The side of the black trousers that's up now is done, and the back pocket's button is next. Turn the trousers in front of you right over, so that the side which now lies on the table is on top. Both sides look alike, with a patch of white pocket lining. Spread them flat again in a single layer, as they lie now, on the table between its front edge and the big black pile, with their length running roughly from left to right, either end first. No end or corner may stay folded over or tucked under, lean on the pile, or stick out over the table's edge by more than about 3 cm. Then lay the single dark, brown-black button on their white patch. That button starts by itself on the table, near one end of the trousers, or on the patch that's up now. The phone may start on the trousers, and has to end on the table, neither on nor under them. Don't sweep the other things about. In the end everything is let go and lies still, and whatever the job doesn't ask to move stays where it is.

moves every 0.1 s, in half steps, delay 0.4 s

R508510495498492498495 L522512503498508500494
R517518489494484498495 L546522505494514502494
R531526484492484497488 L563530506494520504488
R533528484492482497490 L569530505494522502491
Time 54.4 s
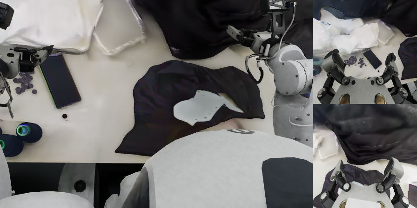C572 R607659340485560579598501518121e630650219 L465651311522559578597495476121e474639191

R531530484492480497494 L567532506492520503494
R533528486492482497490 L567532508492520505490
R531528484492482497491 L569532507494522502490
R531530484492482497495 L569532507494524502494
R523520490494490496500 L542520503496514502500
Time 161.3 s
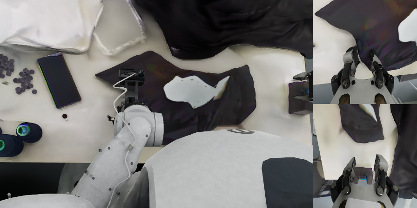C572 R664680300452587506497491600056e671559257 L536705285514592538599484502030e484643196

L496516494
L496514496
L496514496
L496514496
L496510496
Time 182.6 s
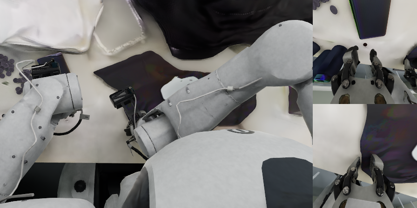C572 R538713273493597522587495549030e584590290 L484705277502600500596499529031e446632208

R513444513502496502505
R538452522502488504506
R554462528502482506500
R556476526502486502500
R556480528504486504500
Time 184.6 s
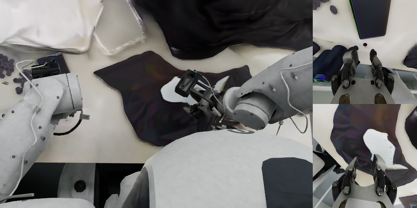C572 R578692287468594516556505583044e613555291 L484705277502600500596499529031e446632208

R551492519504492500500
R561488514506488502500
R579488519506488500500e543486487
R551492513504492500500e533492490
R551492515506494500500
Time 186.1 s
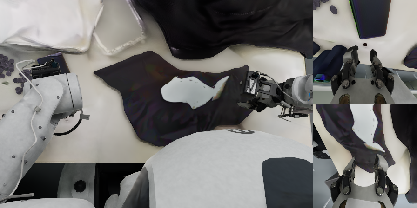C572 R620685293457590510524501597055e631549285 L484705277502600500596499529031e446632208

R553494507504492500500
R553494507504492500500e527504490
R561492506504488502500e535508488
R577490511506488502500
R551492509504494500500
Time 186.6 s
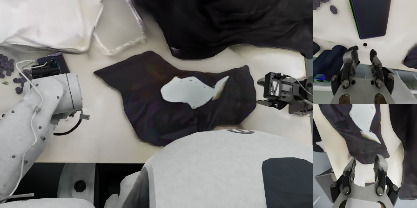C572 R634683295456589509515498599055e637550284 L484705277502600500596499529031e446632208

R544496505502494498505
R542494505502492502505
R546494505504492500500
R538496503502494500500
R530496504502494500500
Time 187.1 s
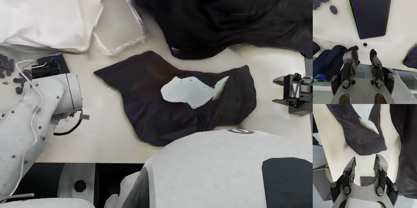C572 R646681296454588507506495600057e643553282 L484705277502600500596499529031e446632208

R526496502
R520498501
R516498501502498500500
R516498501502496500500
R518496503
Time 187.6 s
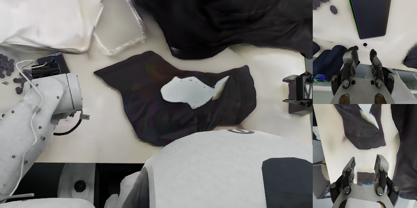C572 R655680297453588506501493600059e646555281 L484705277502600500596499529031e446632208

R518496503500496500500
R512498501
R508500499e510500493
Re510498493
R500498504
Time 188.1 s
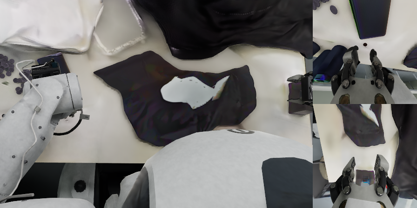C572 R658679297452588506498492600059e647556281 L484705277502600500596499529031e446632208

R500498506
R500498504
hold
hold
hold
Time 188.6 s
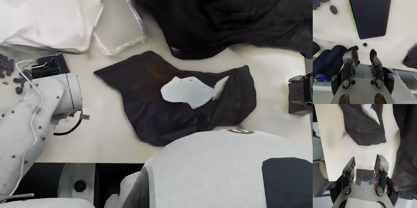C572 R659680297453588505498493600059e649556280 L484705277502600500596499529031e446632208

hold
L500504500
L500508500
L502510498
L504512498e490494505
L504514498e488492507
L498512500
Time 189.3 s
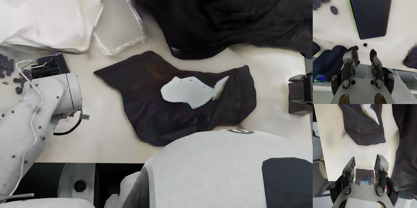C572 R659680297453588505497492600059e649556280 L484705277501600500596499529031e446632209

L500508498
L502510498500500498500
L504512498
L502512500e494496506
L502508500e491494509
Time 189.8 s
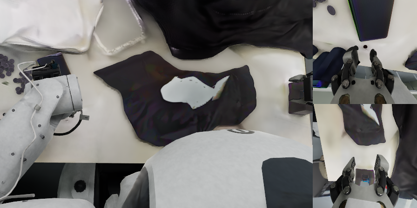C572 R659680297453588505497493600059e649556280 L484708277501600500596499529031e445631210

L498508500
L500512500
L502512500
L506510498
L506510500
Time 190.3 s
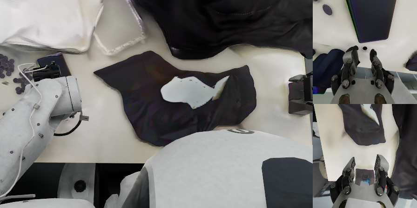C572 R659680297453588505497493600059e649556280 L484710277502600500596498529031e445631210

L504512500
L504508500
L504504498
L504504500e494496504
L504506500e494498504
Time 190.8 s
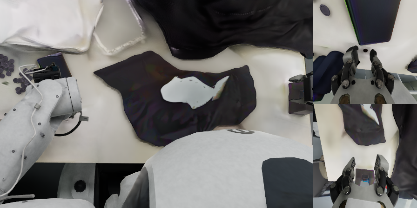C572 R659680297453588505497493600059e649556280 L484713277502600500596498529031e445632210

L500506500
L500506498
L502506498
L504506498
L500500500
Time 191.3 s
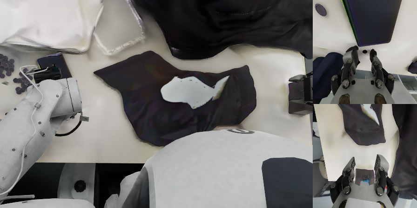C572 R659680297453588505497493600059e649556280 L484714277502600500596498529031e445632211

hold
L500498500
hold
L502500498
L504500496
L504502496500500500495
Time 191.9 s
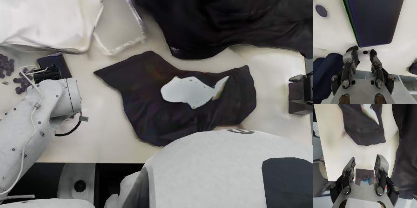C572 R659680297453588505497493600059e649556280 L484715277502600500596498529031e445632211

L502504498500500500495
L502502498500500500470
L502502498500500500472
L504502498500500500485
L504502498500500500488
L502502498500500500488
L502502498500500500488
hold
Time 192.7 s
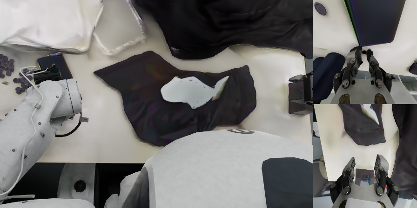C572 R659680297453588505497493600059e649556280 L484715277502600500596498529012e445632210

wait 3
L504488498
L504476498
L502460500
L500454500
L500460504
L498470506
L496484506
L496494504
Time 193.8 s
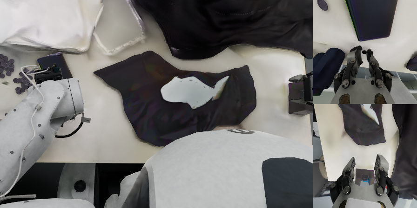C572 R659680297453588505497493600059e649556280 L486708276502600499596498529012e443630211

L496498502
L496498502
L496498502
L496498504
hold
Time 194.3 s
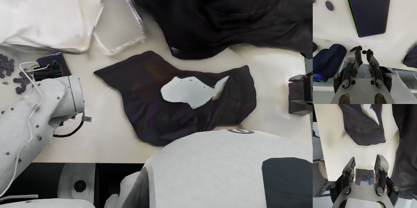C572 R659680297453588505497493600059e649556280 L485705276502600500596498529012e442629211

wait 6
L522494505506506498490
L545488511512512497490
L569484513516518495490
L577482515516518493490
L573484513516518493490
L573488513512520495490
L577492513510522497490
L579492515508524497490
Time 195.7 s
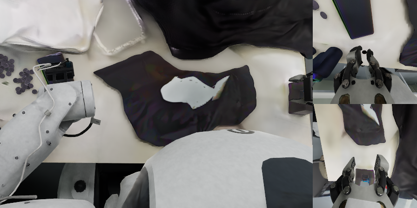C572 R659680297453588505497493600059e649556280 L495702280504599510598494519012e444631213

L577496513506524498490
L577498517506524498490e544528527
L579500515504526498490e548528527
L581500515504526498490
L577500517506526498490
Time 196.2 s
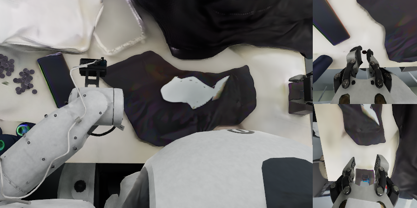C572 R659680297453588505497493600059e649556280 L513699284508598518600492500012e450636219

L577500515506524498490
L577500515506524500490
L579498515504526500490
L577498515504526500490
L575498517506524500490e536502554
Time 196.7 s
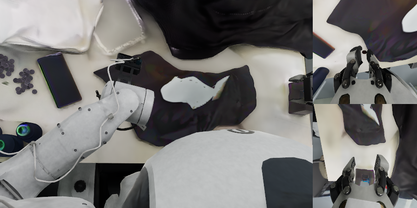C572 R659680297453588505497493600059e649556280 L531700288513597520597491477012e460641227

L577498517506526500490e536498556
L575498519506526500490
L577498517506526498490
L577500513504526500490
L577500513504524500490
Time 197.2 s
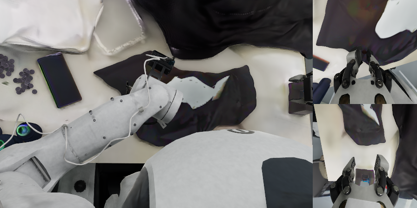C572 R659680297453588505497493600059e649556280 L549700292518596521590493456012e471643238

L577500515506524500490e547488545
L575502515506524500490e547484545
L571502515506524500490
L565512512502518500490
L555520508500510500490
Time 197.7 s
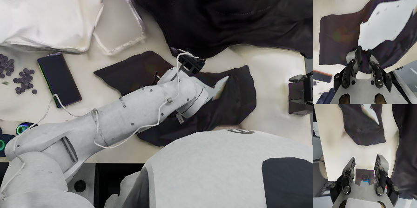C572 R659680297453588505497493600059e649556280 L568700297523595521578495438012e482642248

L545520507500508500490
L536516504502506500490
L524508500
L518510497
L514514499e511494509
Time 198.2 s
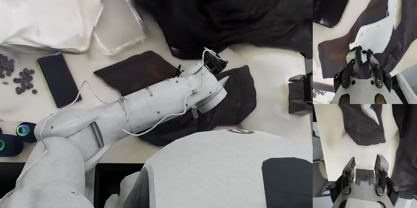C572 R659680297453588505497493600059e649556280 L582703300525594521569497428012e493640254

L514514499e509494509
L512510499
L512508497
L512508495
L510506495
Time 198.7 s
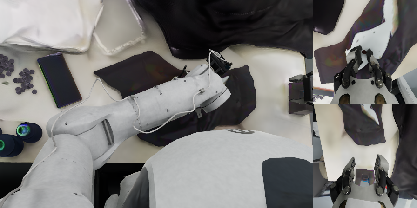C572 R659680297453588505497493600059e649556280 L585706301525594522568498427012e497639255

L510506495
L508508495
L506506494
L505502492
L505500492
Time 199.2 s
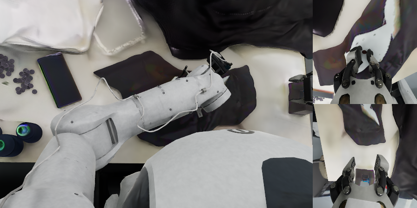C572 R659680297453588505497493600060e649556280 L586708302525594522569498427012e499638256

L506500494
L506500494
L506500494
L506500496
L504500498
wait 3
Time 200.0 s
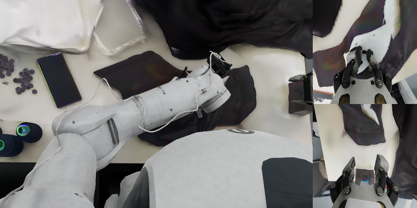C572 R659680297453588505497493600060e649556280 L587709301526594521568498427012e499638255

L500500500500502500514
L500500500500502500514
L498500500500500500511
hold
hold
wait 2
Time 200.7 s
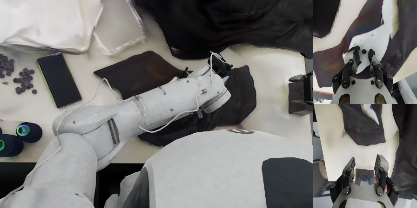C572 R659680297453588505497493600060e649556280 L587709301526594521568498426024e499638255

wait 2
L500484500
L500466500
L488450501500500498505
L472442502500500498505
L452454501
L440464500
L438476498
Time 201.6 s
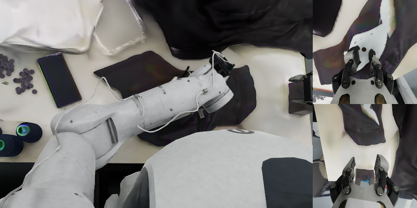C572 R659680297453588505497493600060e649556280 L586703300526594520567497426026e496638256

L438478496502498498500
L435478492e426488503
L429480493e422484503
L456486501
L458488499
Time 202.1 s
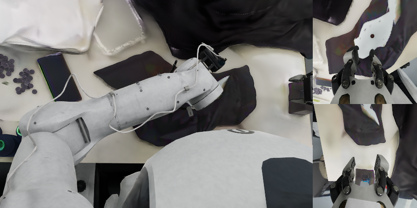C572 R659680297453588505497493600060e649556280 L572695300527594521567497426028e482638256

L444482496
L427480495502500500500e425476493
L456486497e450476503
L456486499
L443482494
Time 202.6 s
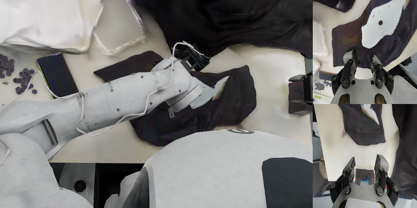C572 R659680297453588505497493600060e649556280 L558691298527594521568497426028e468635255

L428480497
L458488499
L458486499
L444482496502500498500e441460484
L428480499e432452478
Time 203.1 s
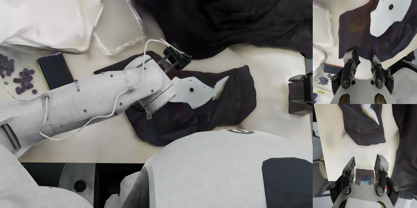C572 R659680297453588505497493600060e649556280 L543687296527594521567497426028e453629253

L454488499
L464488498
L462488497
L458488501
L468490498
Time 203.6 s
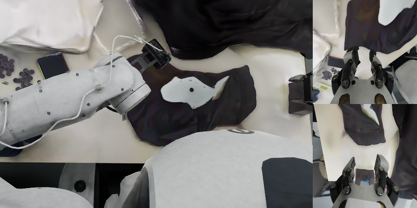C572 R659680297453588505497493600060e649556280 L530683296527594522568498426028e441622248

L474490500
L480494499
L484494501
L488496501
L488496501
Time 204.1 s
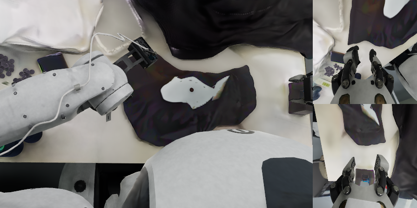C572 R659680297453588505497493600060e649556280 L522681294528593522567497426028e435617244

L488496501e488484495
L488496501502500498500
L488496501
L492498499
hold
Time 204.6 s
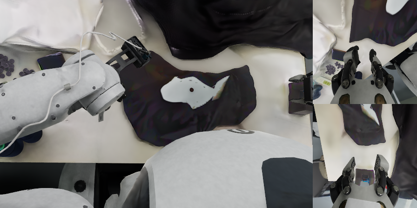C572 R659680297453588505497493600060e649556280 L519680294528593522568497426028e432614242

hold
hold
hold
hold
hold
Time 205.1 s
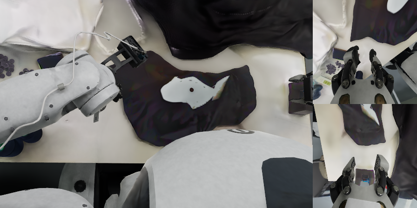C572 R659680297453588505497493600060e649556280 L517680294529593523567498426029e430612241

hold
hold
hold
hold
hold
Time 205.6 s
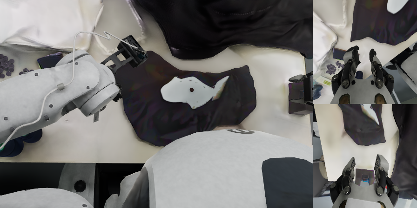C572 R659680297453588505497493600060e649556280 L517680294529593523567498426028e430612241

hold
hold
hold
hold
hold
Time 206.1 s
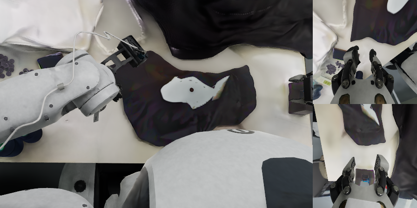C572 R659680297453588505497493600060e649556280 L517680294529593523567498426029e430612241

done
